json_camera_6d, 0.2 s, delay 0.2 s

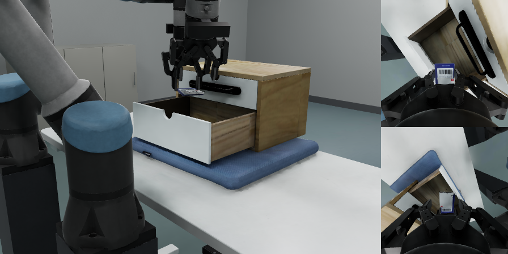R 16 -126 942, -7 82 57, -98 5 -19, 75. L -10 -115 1034, -2 94 33, 98 -5 20, 52. Camera 396, 0 -96 -28
{"right": {"position": [0.016, -0.126, 0.942], "rotation": [0.181, 0.568, -0.803, -0.981, 0.049, -0.187], "gripper": 0.075}, "left": {"position": [-0.010, -0.115, 1.034], "rotation": [-0.211, -0.325, 0.922, 0.977, -0.053, 0.205], "gripper": 0.052}}

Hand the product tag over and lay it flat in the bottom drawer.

{"right": {"position": [0.015, -0.119, 0.946], "rotation": [0.182, 0.569, -0.802, -0.981, 0.050, -0.188], "gripper": 0.075}, "left": {"position": [-0.001, -0.116, 1.033], "rotation": [-0.187, -0.328, 0.926, 0.982, -0.050, 0.181], "gripper": 0.042}}
